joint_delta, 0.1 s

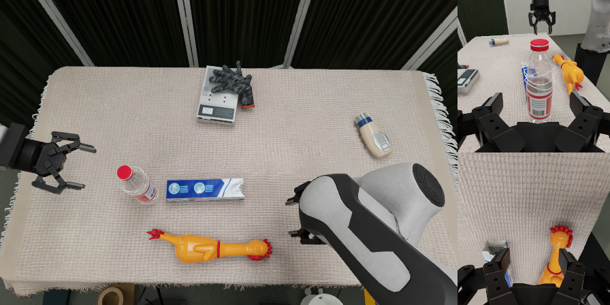R joints 0 -16 5 -162 41 139 11, 344 -163 146, -2 41 -91, -100 -8 -1, 62. L joints 9 30 30 -114 -53 74 115, 438 342 181, -8 -94 -34, -99 10 -2, 85. Camera 229 -6 844, 37 1 -93, 4 -100 1

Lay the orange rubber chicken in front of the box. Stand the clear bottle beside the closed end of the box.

R493488503494490492513499 L499502501507511489488500
